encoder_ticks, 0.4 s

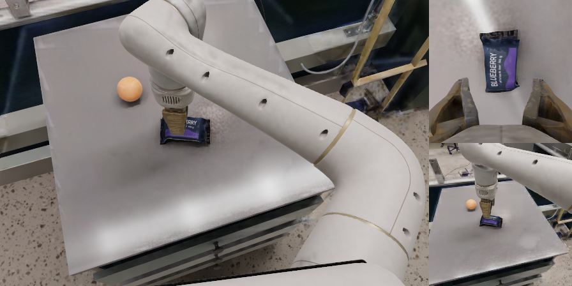R joints 23 12 26 72 -6 96 -210, 515 34 89, 0 -1 -100, -98 21 0, 76. Camera 154 4 740, 40 -4 -91, -12 -99 -1
2308,2189,2347,2873,1976,3142,-341,76

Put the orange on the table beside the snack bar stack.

2310,2231,2340,2824,1996,2995,-264,94
